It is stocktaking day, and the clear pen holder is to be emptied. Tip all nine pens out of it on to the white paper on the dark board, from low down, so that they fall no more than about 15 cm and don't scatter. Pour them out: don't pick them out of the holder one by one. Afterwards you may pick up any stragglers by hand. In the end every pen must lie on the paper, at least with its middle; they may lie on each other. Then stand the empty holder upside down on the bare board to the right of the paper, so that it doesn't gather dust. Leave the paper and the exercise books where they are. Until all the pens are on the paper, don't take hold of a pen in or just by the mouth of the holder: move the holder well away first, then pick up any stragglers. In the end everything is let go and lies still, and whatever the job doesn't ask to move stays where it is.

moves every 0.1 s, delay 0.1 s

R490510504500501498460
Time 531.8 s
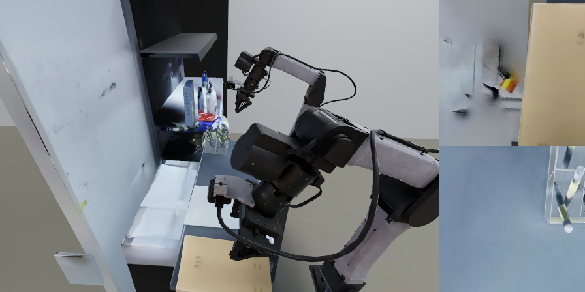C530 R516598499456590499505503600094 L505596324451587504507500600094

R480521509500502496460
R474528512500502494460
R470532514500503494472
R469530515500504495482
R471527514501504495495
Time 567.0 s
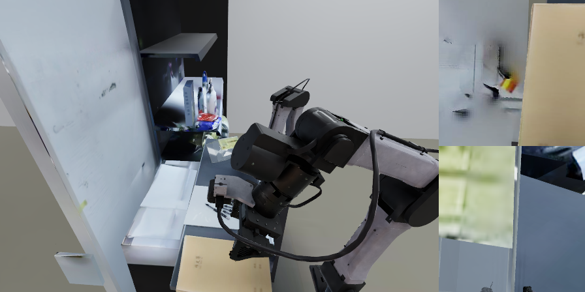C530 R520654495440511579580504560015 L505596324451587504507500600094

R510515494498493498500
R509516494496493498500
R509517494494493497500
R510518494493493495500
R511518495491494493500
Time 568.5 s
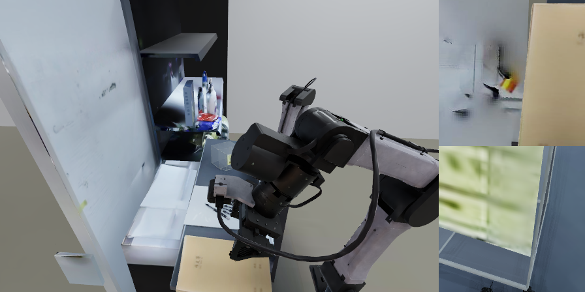C530 R527668482429543555563505577015 L505596324451587504507500600094

R514506496498495494500
R514504496498495492500
R515503497499494490500
R515500497499493485500
R515496497500491481500
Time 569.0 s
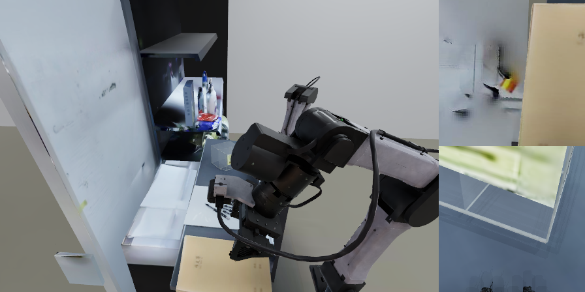C530 R530668478428551547557506582015 L505596324451587504507500600094

R515491497500490477500
R515488497501488474500
R515485499501487472500
R517483501501486471500
R517478501499484471500
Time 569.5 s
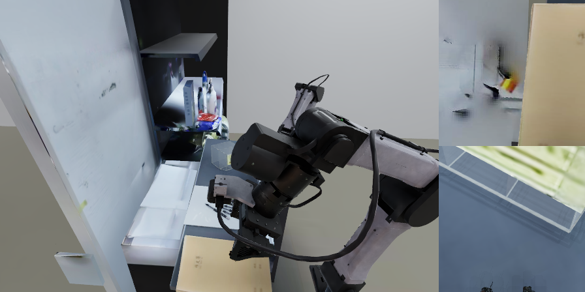C530 R532661473435568534548502588015 L505596324451587504507500600094

R517474500497482472500
R515466501494481475500
R515460500492480477500
R513453499490479481500
R511448498488478484500
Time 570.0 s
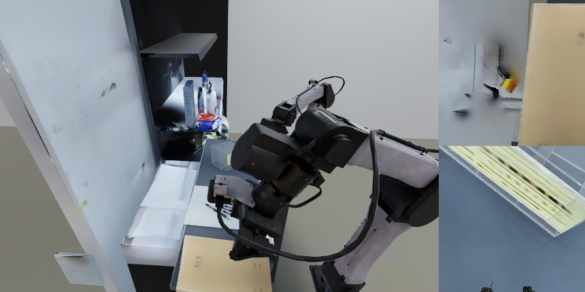C530 R532644474450585517535503593015 L505596324451587504507500600094

R510446498488478489500
R508444497487478494500
R506444496488479498500
R503443496488480502500
R500442495490480505500
